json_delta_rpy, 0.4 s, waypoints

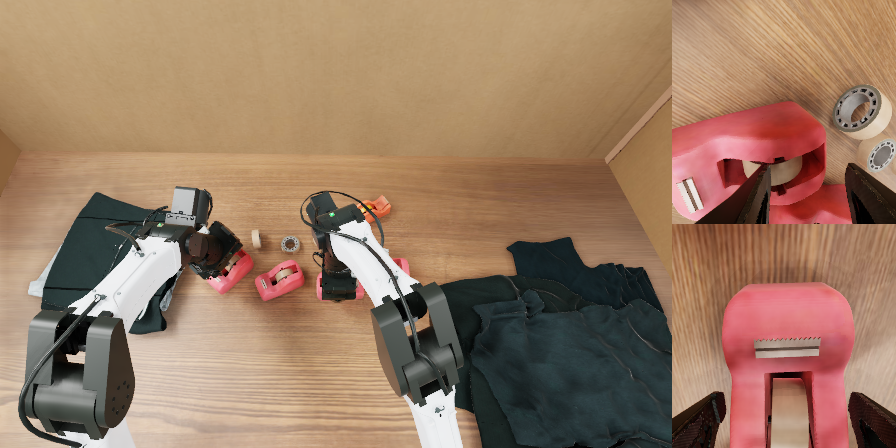R 404 -65 33, -3 1 -100, -100 -2 3, 71. L 458 162 66, 34 -26 -91, 65 -63 42, 43. Camera 68 -48 889, 49 -1 -87, 0 -100 2

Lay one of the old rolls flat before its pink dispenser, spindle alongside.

{"right": {"position": {"x": 3.5, "y": -3.7, "z": 1.0}, "rotation": {"roll": -0.8, "pitch": -0.5, "yaw": -1.3}, "grip": 0.79}, "left": {"position": {"x": -9.4, "y": 2.4, "z": -16.8}, "rotation": {"roll": 1.2, "pitch": 2.5, "yaw": 0.2}, "grip": 0.46}}
